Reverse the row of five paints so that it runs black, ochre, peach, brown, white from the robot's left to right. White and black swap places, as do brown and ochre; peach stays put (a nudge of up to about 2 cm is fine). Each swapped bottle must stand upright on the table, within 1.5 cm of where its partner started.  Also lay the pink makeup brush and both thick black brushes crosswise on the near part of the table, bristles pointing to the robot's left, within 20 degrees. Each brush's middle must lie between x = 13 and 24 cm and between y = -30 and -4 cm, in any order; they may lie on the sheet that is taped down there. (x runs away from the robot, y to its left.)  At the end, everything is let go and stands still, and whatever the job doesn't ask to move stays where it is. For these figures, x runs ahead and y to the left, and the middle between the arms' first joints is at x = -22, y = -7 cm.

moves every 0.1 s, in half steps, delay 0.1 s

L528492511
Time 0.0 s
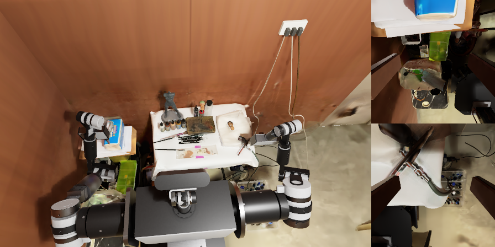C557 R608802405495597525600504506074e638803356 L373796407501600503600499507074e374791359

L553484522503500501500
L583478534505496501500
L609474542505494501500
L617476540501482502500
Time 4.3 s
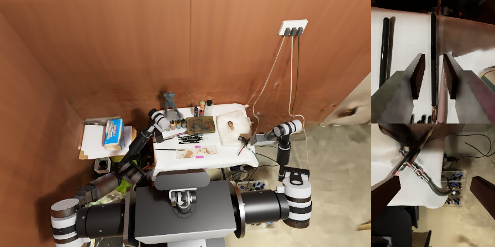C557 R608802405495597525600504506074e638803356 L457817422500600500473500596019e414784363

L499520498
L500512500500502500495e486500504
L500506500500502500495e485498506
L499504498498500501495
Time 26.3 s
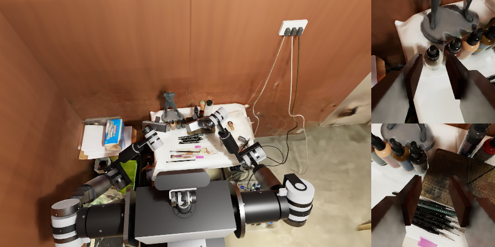C557 R508792441476580555592500540028e581791374 L460793439511579560598500483025e397790362

R451508531503498501500
R475504517
R495500503
hold
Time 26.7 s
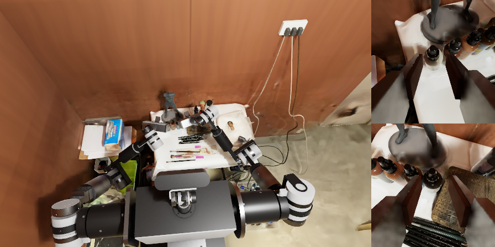C557 R499793447475579556591500541028e576788374 L460793439511579560598500483025e397790362

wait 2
R492514507 L500514512
R488528514 L501528521
R489532516 L500532519
R490528515 L501528518
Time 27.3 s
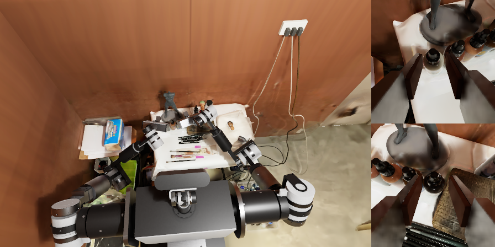C557 R497797449475579556591500541028e575788374 L460797441511579560598500482025e396791362

R492524514 L501524518
R494522513 L500522516
R496514509500500500493 L501514509500500500493
R498506504500500500493 L499506503500500500493
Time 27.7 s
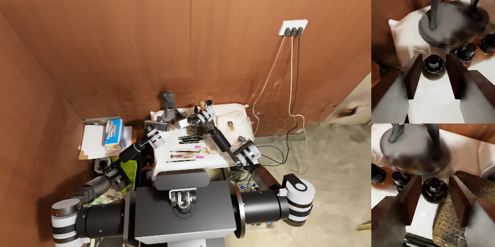C557 R496802452475579556591500541026e575789373 L461801445511579560598500482023e396791361

R500502500500500500486 L499504503500500500488
R500500500500500500487 L500502500500500500488
R500500500500500500489 L499502498500500500489
R500500500500500500493 L500502500500500500493
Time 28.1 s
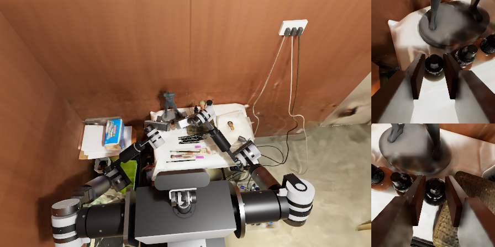C557 R495802452475579556591500541020e575789373 L461802445511579561598500482019e395791361

R500500500500500500493 L500502500500500500493
R500500500500500500493 L499502498500500500493
R500478500 L500490493
R500456500 L502478487
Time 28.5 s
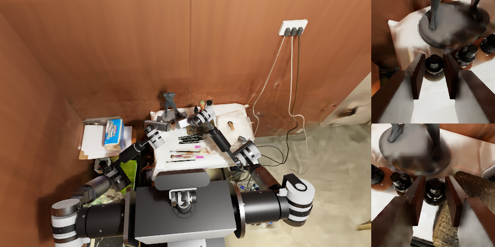C557 R496801452475579556591500541020e575788373 L460801445511579561598500482019e395792361

R506456478 L508478470
R510466454 L512486451
R511482449 L512492453
R511492449 L510492462
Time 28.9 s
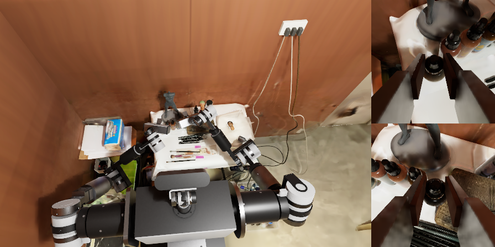C557 R497794446475579556591500541020e574787374 L462798437511579561598500482019e397792360

R508496470 L506496478
R501500495 L502500496
hold
hold
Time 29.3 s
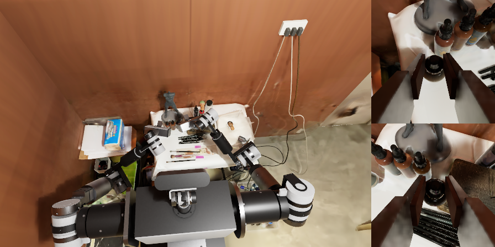C557 R498793441475579556591500541020e576790373 L463797434511579561598500482019e399793359

R527498495 L524500504500496500490
R556498492 L547500509500492500490
R587500490 L578500514500490500490
R612500484 L600502519500488500490
R619500485 L607500520500486500490
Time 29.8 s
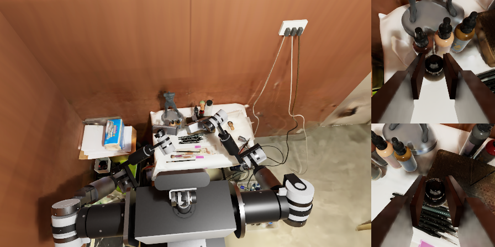C557 R513792438475579556591500541020e585794372 L476798436507579561599500489019e410789361

R616500484 L607502520500484500490
R589500489e555522483 L580502532500490500490
R563500493e538516486 L547506547501494502490
R530500496 L516506546
